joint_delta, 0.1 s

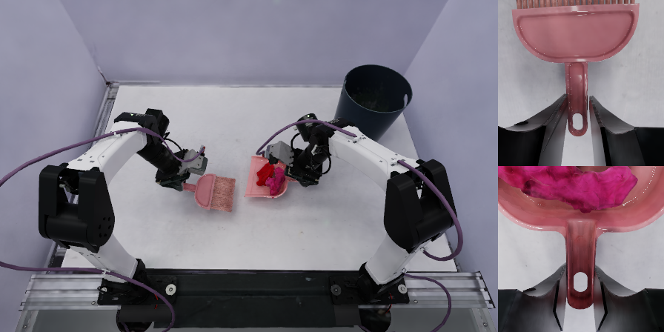R joints 24 100 74 -54 -14 -54, 298 -154 74, 5 28 -96, 98 -18 0, 24. L joints -9 98 72 -68 32 88, 276 205 92, -13 -51 -85, -99 11 8, 23. Camera -110 11 845, 51 0 -86, 0 -100 0

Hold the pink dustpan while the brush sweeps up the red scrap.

R438460490455459423476 L477443398611556432477
